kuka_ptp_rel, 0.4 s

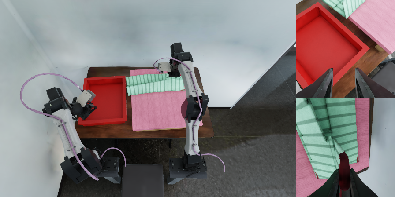R joints 10 128 138 -74 2 -78, 513 -164 238, 43 4 -90, 90 -5 43, 11. L joints 33 65 69 -76 41 63, 239 271 272, 55 -43 -72, -61 -79 1, 30. Camera -169 -3 1009, 53 -1 -85, 1 -100 2

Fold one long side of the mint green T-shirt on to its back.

R: PTP_REL {A1 -0.10, A2 0.92, A3 0.07, A4 1.64, A5 -0.02, A6 -0.08}
R: GRIP(0.0)
L: GRIP(29.7)
